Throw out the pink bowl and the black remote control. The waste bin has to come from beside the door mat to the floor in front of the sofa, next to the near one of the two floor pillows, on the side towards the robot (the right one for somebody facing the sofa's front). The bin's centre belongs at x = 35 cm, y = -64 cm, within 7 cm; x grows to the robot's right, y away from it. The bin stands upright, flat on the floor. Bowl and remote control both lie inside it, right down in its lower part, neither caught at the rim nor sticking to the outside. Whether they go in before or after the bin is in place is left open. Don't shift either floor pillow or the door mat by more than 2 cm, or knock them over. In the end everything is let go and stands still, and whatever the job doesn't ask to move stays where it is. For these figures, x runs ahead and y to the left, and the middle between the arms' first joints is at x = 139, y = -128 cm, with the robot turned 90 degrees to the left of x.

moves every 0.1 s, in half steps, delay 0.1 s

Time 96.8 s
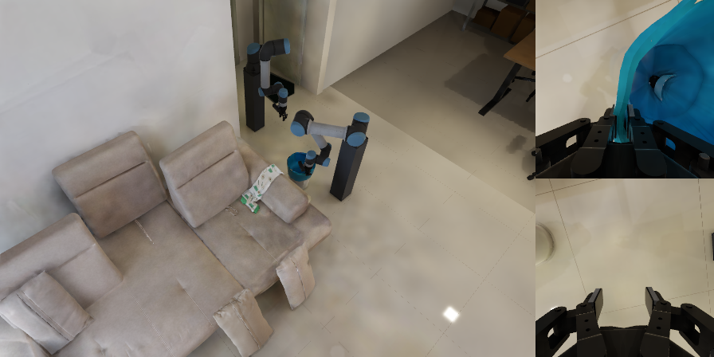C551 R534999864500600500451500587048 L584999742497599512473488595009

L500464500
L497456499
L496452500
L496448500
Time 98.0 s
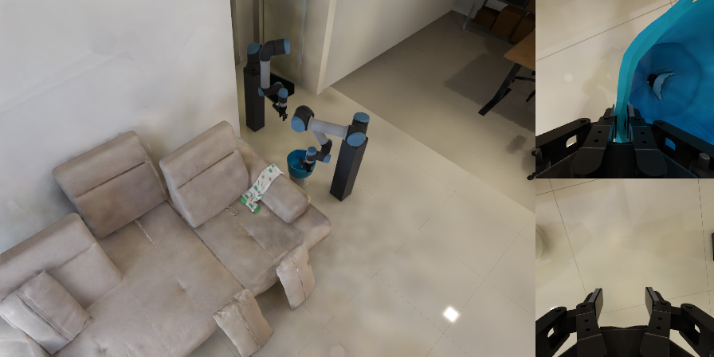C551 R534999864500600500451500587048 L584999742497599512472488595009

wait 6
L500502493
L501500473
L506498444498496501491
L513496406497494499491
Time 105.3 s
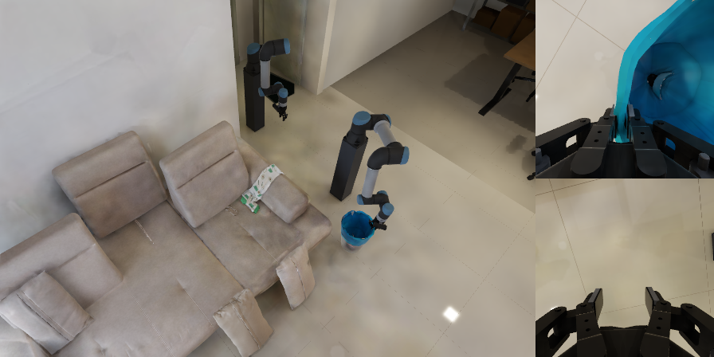C551 R534999864500600500451500587048 L694999593489599503405488527009

L352532355500460500491
L339528361500458500491
L334524372501460502491
L329520380503460501491
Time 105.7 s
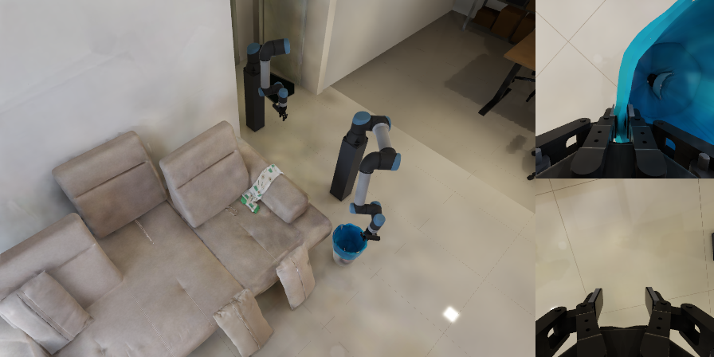C551 R534999864500600500451500587048 L675999572489599500401489509009

L337516396503462501491
L369514423503470501491
L410512453503480501491
L445512478503488501491
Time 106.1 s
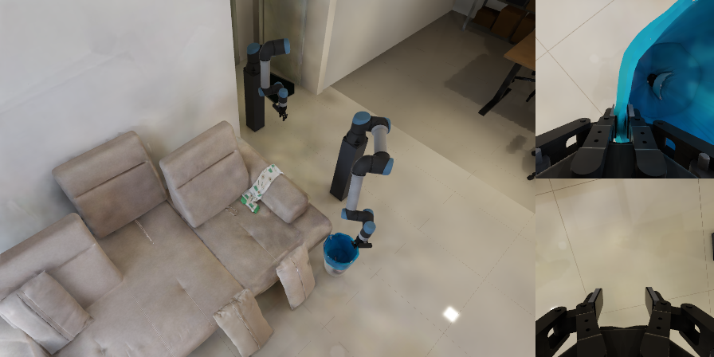C551 R534999864500600500451500587048 L656999558488599499401488494009

L471512492503494501491
L486512500
L493512504
L495512508
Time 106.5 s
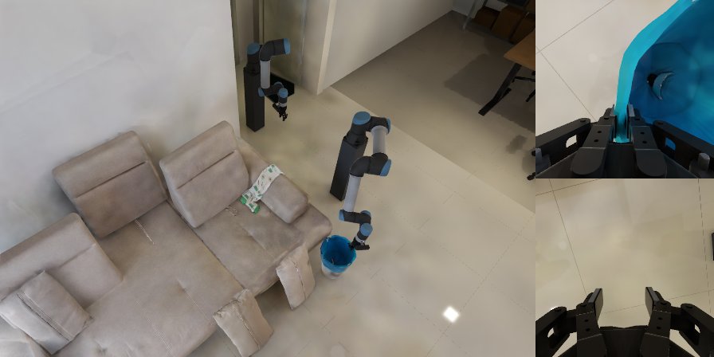C551 R534999864500600500451500587048 L651999556488599499401488490009

L497512507
L497508507
L499506503
hold
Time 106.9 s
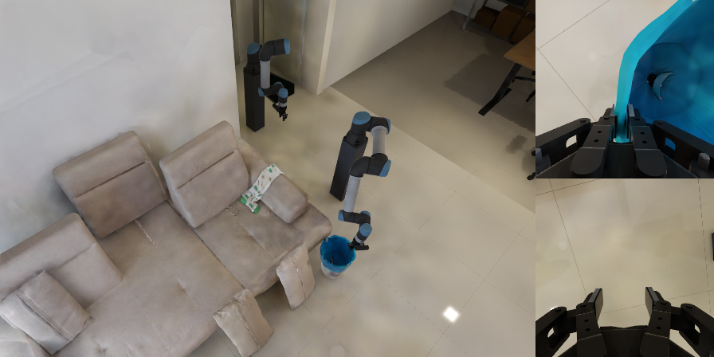C551 R534999864500600500451500587048 L651999556488599499401488490009

hold
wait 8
L500508500
L500520500
L500532500
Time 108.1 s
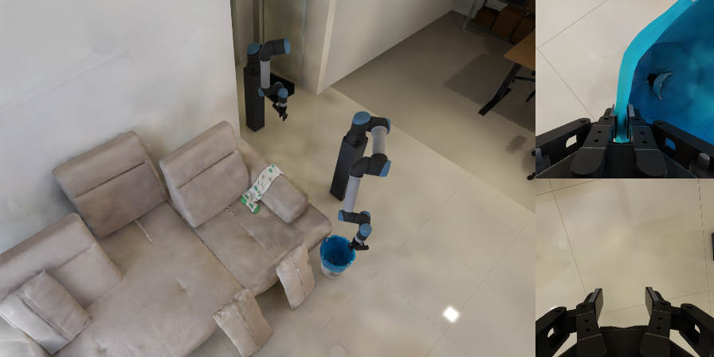C551 R534999864500600500451500587048 L651999556488599500401488490009

L501542502
L501542502
L501540502
L501534502
